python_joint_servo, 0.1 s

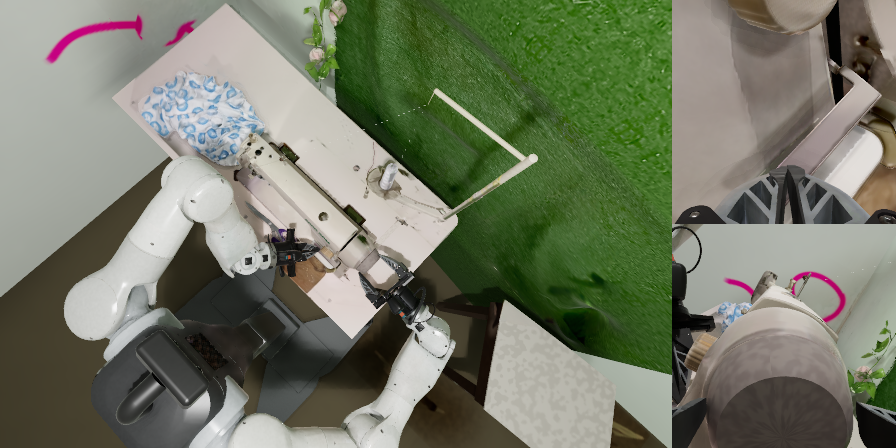R joints -53 -44 44 -60 52 -44 77, 450 -134 163, 6 100 -3, 89 -4 46, 78. L joints 166 83 -104 -121 -94 -39 53, 376 34 48, 67 -46 -59, -69 -67 -26, 0. Camera 326 -98 1133, 14 13 -98, 69 -72 1
right.servo_j([-0.927, -0.775, 0.774, -1.049, 0.903, -0.777, 1.343])
right.gripper.move(0.078)
left.servo_j([2.893, 1.444, -1.809, -2.109, -1.632, -0.676, 0.920])
left.gripper.move(0.000)

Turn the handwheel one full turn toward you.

right.servo_j([-0.902, -0.766, 0.739, -1.016, 1.015, -0.471, 1.411])
right.gripper.move(0.080)
left.servo_j([2.899, 1.446, -1.806, -2.103, -1.638, -0.669, 0.916])
